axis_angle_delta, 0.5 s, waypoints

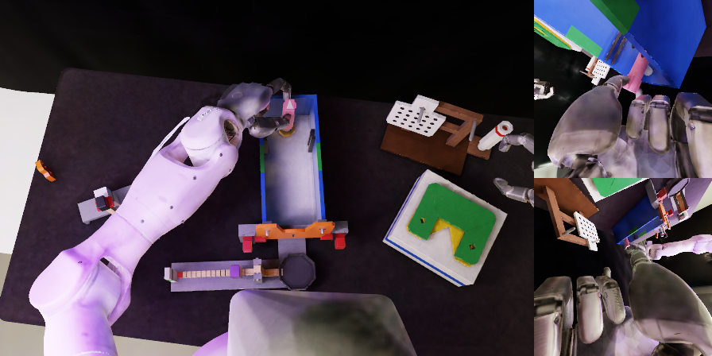R 463 -333 279, 28 55 -79, -96 12 -26, 45, tips -59 -67 199, -55 -119 199, -28 -77 100, -9 -79 93, 10 -87 83. L 605 43 140, 21 -60 -77, 98 18 13, 26, tips -48 79 196, -49 115 197, -23 75 103, -3 77 97, 16 85 87. Camera 180 48 1045, 29 2 -96, 8 -100 0

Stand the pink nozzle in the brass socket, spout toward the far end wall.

right position: 0.0 0.0 0.0; rotation: -0.54 0.27 -0.80 0.1; gripper: 4.6; thumb: 0.0 0.0 0.0; index: 0.0 0.0 0.0
left position: 0.0 0.0 -0.6; rotation: 0.83 -0.02 0.55 0.6; gripper: 1.2; thumb: 0.0 -0.1 0.0; index: 0.0 0.0 0.0
